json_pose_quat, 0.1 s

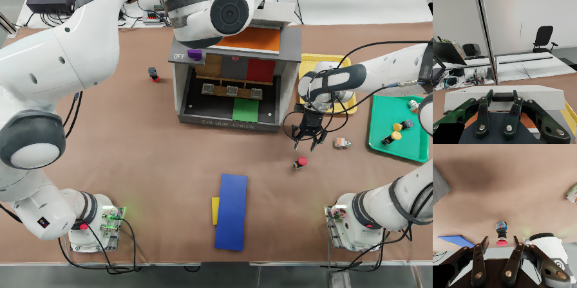R 243 -342 85, -69 10 -72, -15 -99 0, 60. L 572 -53 515, 82 -12 -55, -16 -99 -1, 51. Camera -88 16 1042, 35 1 -94, 0 -100 -1
{"right": {"position": [0.243, -0.342, 0.085], "rotation": [0.028, -0.924, 0.069, 0.375], "gripper": 0.060}, "left": {"position": [0.572, -0.053, 0.515], "rotation": [0.032, 0.878, -0.072, 0.472], "gripper": 0.051}}

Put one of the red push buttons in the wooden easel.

{"right": {"gripper": 0.061}, "left": {"position": [0.624, -0.062, 0.531], "rotation": [0.030, 0.872, -0.054, 0.485], "gripper": 0.010}}
